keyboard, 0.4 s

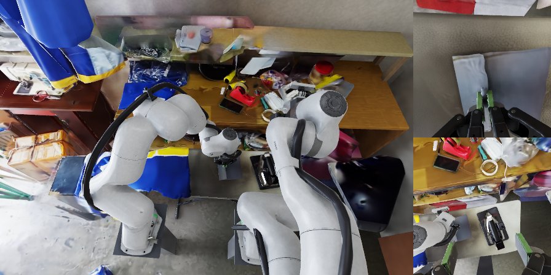R 318 722 513, 1 88 47, 100 2 -7, 88. L 110 1202 536, 0 100 -1, 100 0 9, 9. Camera 1113, 0 86 52, 100 0 0

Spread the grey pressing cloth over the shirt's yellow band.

L> d9 r70 w1 x9
